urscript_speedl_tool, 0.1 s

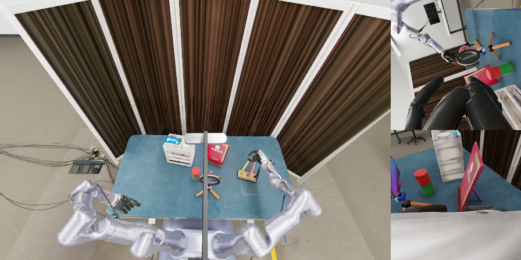R 368 1021 559, -85 41 31, 39 12 91, 24, tips -13 98 111, -31 114 141, -31 74 86, -43 74 67, -58 71 57. L -306 968 235, 98 18 11, -21 95 25, 33, tips 20 95 119, 44 119 142, 34 77 77, 47 83 63, 62 81 51. Camera 1289, 0 79 62, 100 0 0

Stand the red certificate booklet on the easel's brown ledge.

speedl(in_tool([-0.001, 0.003, 0.007, 0.00, 0.00, 0.00]), a=5) # right
rq_move(178) # right
set_thumb([0.000, 0.000, 0.000]) # right
set_index([0.000, 0.000, 0.000]) # right
set_middle([0.000, 0.000, 0.000]) # right
set_ring([0.000, 0.000, 0.000]) # right
set_little([0.000, 0.000, 0.000]) # right
speedl(in_tool([0.000, 0.000, 0.000, 0.00, 0.00, 0.00]), a=5) # left
rq_move(152) # left
set_thumb([0.000, 0.000, 0.000]) # left
set_index([0.000, 0.000, 0.000]) # left
set_middle([0.000, 0.000, 0.000]) # left
set_ring([0.000, 0.000, 0.000]) # left
set_little([0.000, 0.000, 0.000]) # left
